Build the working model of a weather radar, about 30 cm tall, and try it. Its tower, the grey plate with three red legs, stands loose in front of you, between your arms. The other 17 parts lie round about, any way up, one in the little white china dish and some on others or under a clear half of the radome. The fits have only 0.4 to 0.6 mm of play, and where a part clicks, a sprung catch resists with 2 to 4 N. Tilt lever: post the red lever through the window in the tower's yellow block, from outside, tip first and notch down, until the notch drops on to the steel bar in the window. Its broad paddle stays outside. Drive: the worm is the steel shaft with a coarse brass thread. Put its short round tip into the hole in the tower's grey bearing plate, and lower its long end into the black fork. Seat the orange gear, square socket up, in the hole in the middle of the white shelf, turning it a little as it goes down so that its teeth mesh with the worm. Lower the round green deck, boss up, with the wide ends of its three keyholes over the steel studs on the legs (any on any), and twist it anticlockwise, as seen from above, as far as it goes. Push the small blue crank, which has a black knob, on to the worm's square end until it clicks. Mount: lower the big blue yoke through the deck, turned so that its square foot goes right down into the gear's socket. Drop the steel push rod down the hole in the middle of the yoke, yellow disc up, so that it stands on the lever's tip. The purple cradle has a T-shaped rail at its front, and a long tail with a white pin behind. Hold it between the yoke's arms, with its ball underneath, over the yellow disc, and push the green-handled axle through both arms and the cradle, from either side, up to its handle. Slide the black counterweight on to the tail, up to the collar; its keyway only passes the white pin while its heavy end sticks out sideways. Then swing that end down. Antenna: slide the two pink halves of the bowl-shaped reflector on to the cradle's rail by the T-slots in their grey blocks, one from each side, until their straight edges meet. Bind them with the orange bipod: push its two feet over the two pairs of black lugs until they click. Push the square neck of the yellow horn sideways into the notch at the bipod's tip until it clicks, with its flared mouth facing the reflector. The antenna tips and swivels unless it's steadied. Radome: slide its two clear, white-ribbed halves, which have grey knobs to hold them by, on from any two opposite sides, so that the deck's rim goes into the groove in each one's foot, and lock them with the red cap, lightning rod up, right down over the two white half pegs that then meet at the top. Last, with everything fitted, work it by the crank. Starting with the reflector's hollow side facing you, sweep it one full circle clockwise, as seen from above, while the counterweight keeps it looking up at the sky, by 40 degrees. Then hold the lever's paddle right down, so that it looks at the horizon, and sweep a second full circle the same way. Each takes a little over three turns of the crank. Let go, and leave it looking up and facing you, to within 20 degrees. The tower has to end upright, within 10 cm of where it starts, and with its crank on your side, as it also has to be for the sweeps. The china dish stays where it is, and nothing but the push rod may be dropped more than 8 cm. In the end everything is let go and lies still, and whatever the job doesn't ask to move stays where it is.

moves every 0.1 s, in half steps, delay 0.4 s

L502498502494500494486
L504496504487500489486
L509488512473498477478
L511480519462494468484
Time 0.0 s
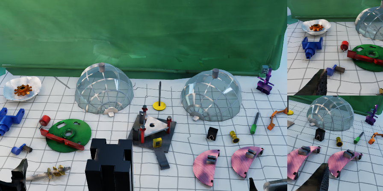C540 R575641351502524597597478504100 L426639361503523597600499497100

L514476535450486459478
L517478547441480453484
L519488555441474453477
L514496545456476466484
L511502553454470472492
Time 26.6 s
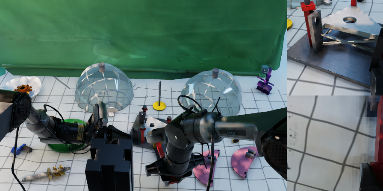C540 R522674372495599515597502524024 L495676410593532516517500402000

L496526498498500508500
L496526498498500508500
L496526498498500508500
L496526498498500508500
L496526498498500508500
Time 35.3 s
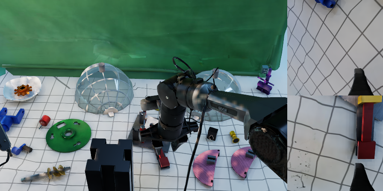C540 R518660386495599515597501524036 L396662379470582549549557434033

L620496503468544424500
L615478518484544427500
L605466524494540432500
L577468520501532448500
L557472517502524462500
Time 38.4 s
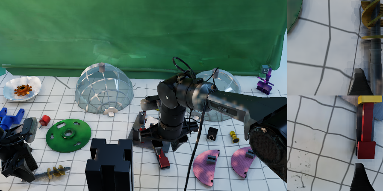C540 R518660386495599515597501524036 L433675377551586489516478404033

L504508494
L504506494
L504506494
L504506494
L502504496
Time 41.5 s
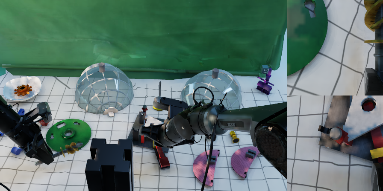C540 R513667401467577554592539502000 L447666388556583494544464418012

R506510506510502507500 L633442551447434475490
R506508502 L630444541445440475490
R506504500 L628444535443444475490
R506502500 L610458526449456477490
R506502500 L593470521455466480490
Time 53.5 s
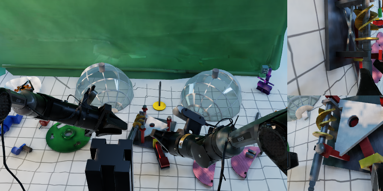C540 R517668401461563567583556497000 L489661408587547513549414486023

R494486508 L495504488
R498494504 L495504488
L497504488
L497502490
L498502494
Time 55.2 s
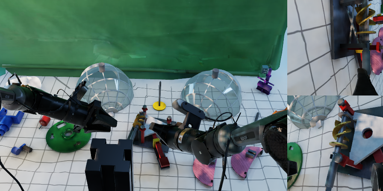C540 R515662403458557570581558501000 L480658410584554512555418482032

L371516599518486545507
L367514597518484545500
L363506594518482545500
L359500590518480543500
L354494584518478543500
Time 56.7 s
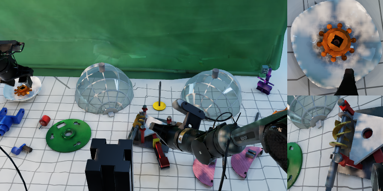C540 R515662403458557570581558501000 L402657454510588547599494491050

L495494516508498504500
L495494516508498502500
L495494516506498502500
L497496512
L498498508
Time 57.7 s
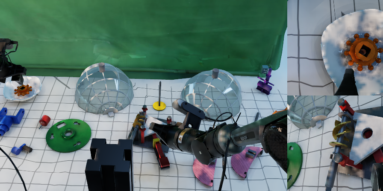C540 R515662403458557570581558501000 L398657457504586551600499494050

L504512508
L507522516
L509532522
L509540526
L510546528498500498500
L508544528
L507540526
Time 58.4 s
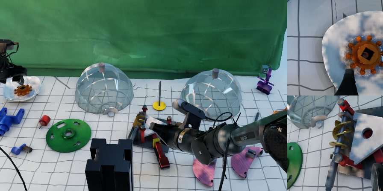C540 R515662403458557570581558501000 L398659459504586551600499494050

L507532518
L507526512
L506518506
L506512504
L506506502
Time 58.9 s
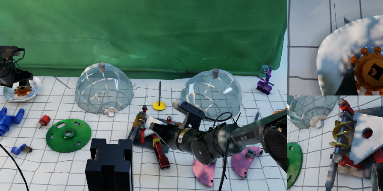C540 R515662403458557570581558501000 L398669464504586551600498495050

L504502500
L504500498
L504500498
L504500498
L504500498
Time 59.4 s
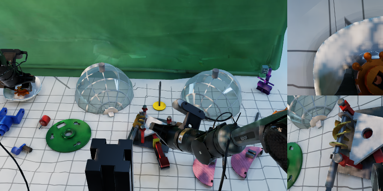C540 R515662403458557570581558501000 L399672466504586551600498495050

L504500498
L504502496
L502502498
hold
L502500498500500500471
L500500498500500500471
L500500500500500500484
L500500500500500500493
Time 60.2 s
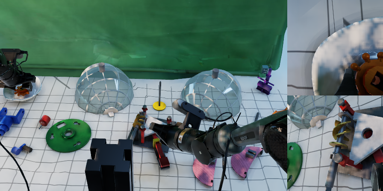C540 R515662403458557570581558501000 L399672466505586550600498494050

L500500500500500500493
L500500500500500500493
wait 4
R510490507506498496500 L500492500
R521482517512494491500 L500484500
R552466531525486479500 L500464494
R576452542536480466500 L500444492
R604456540547472451500 L501420474
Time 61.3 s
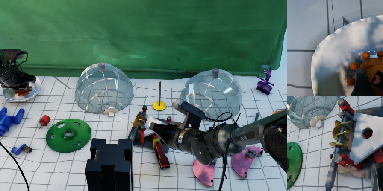C540 R515662403458557570581558501000 L399672466505586550600498494030

R618464536551466441500 L500402458
R611488520547464441500 L518410433506502500490
R596504505541464446500 L537426416504504500490
R566510494530470460500 L568446422504512500490
R544516492520476471500 L593456437506518500490
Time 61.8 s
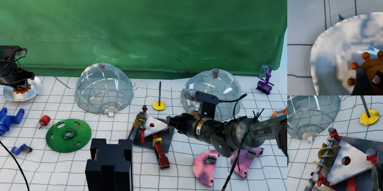C540 R532654411460548578591534525000 L401664461505587548600497494030

R522516493509486483500 L628462461506528500490
R510514495504494492500 L649468476506532500490
R506512498 L657470477506536500490
R506512498 L659472471506536500490
R506512500 L654472462506538500490
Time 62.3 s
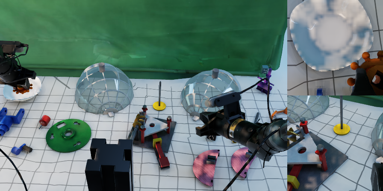C540 R546654411456542580588502547000 L414653445509588547599498486030

R506512500 L654470456506538500490
R504508500 L649470446504538500490
R504506500 L647472440504538498490
L642474428504538498490
L638476418502538500490
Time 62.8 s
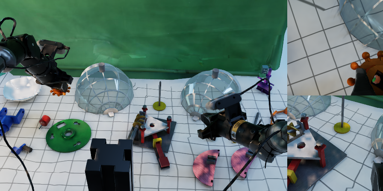C540 R546654411456542579587500549000 L444650439519588544593498462030

L633476409502540498490
L629476403502540498490
L619482413502538500490
L614488426502534498490
L606502466502526498490
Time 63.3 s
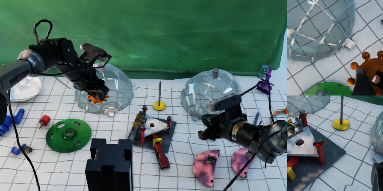C540 R546655411456543579588500548000 L478645423532587537577499436030

L600514505502520498490
L584538539502510498490
L569558556
L547562550
L532554538
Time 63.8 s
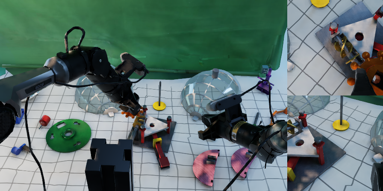C540 R546655411456543579588500548000 L502645410540587529561499420030

L517536523
L513520515
L509504512
L506500506
L506500504
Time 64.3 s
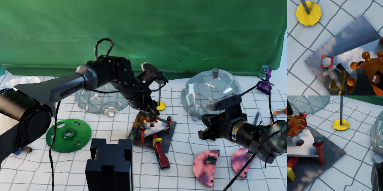C540 R546655411456543579588500548000 L510659418539588527559498419030

L506500504
L506498504
L506498504
L506498502
L504498502
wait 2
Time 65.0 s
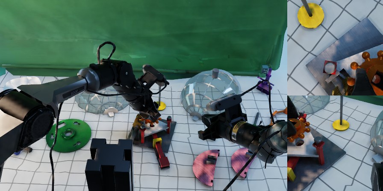C540 R546655411456543579588500548000 L511659419540587529559499420030

hold
hold
L498498502500506500490
L498496502502512500490
L496500502502512500490
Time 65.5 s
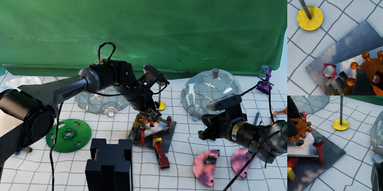C540 R546655411456543579588500548000 L511659419540587529559499419030

L496504502500510500490
L494512502
L494516502
L494512502
L494508502
L494506502500504500490
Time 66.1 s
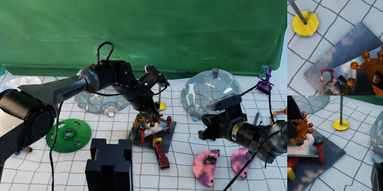C540 R546655411456543579588500548000 L512660419543586527553500415030

L494508502500508500490
L494510502500512502490
L496512500500514502490
L498510498498518502490
L498508498498520500490
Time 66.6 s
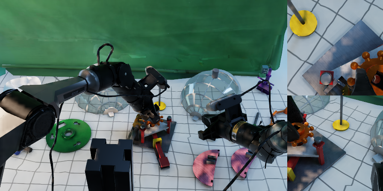C540 R546655411456543579588500548000 L512661419544586526551500414030

L500504496498520500490
L500502496500522500490
L500504496500524502490
L500506496500524502490
L500506498498518502490
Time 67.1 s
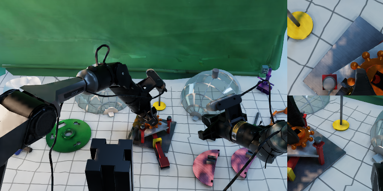C540 R546655411456543579588500548000 L512664419546586520541500409030

L498504498498512500490
L498502498498506500490
hold
hold
hold
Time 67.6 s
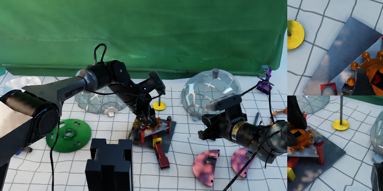C540 R546655411456543579588500548000 L512665419548586515529500404030

L498502498498502500514
L500502498498502500512
L500502498500502500507
hold
hold
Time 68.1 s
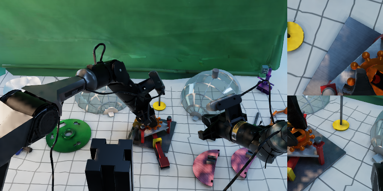C540 R546655411456543579588500548000 L512665419549586514527500404033

hold
L496494498
L494488496
L484472493
L473458491
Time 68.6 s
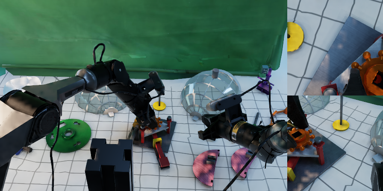C540 R546655411456543579588500548000 L512665419549586513526500404040

L467444490
L465440490
L469448490
L475460489
L484478493
L490490495
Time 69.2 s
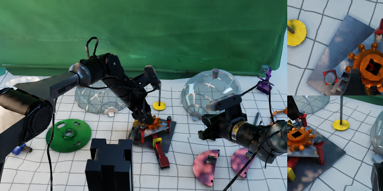C540 R546655411456543579588500548000 L507658418549586513527500404040

L492498496
L494498498
L494498498
L494496498
L494498500
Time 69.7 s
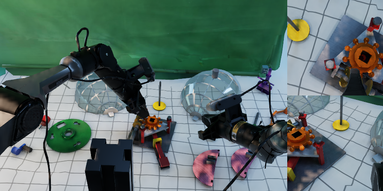C540 R546655411456543579588500548000 L505653417550586513526499403040

L496498500
hold
hold
hold
hold
L486502505498500502506
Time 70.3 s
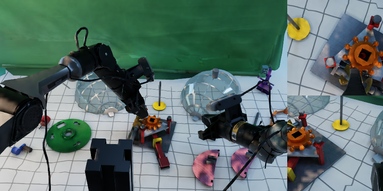C540 R546655411456543579588500548000 L504652417549586513526500403040

L472506508498500502506
L439510515498500504509
L411516523500500504507
L381518521500500504510
L363520517500502502507
L354520508500502500507
L352520500
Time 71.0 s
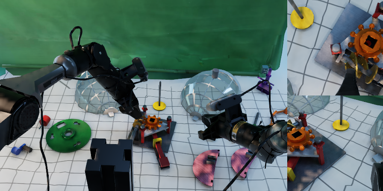C540 R546655411456543579588500548000 L495654419547588513527500404052

L353518488
L357518478
L374514471502504494500
L390512468502504494500
L424506472502504494500
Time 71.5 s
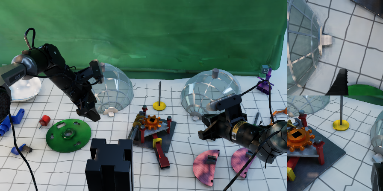C540 R546655411456543579588500548000 L463659421545588513528500404062

L451504479502502494500
L479500487
L498498494
L506498498
L506498500
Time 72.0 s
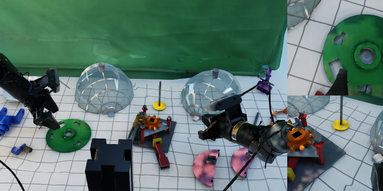C540 R546655411456543579588500548000 L440661415546588514527501404062

L506498500
L506498500
L506498500
hold
hold
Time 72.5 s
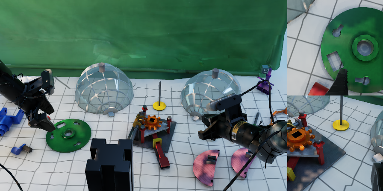C540 R546655411456543579588500548000 L439661414547587514527501404062

hold
hold
L504508500
L510514501
L518528503
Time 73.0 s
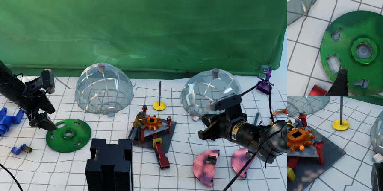C540 R546655411456543579588500548000 L440661414548587514527500404062

L523538509500502500500
L529552510
L531558510
L529556510
L527552511
L521542509
L516536507
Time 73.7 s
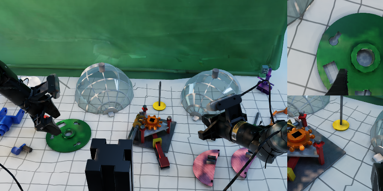C540 R546655411456543579588500548000 L443666414549586513526499403062

L512528505
L508522506
L506516504
L504512504
L502510502
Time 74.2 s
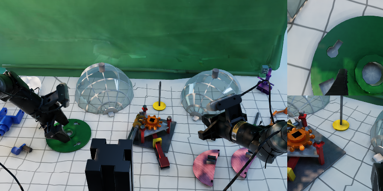C540 R546655411456543579588500548000 L448674415549586512526499403062

L502510502
L502510502
L502510502
L502506502
L500504502
hold
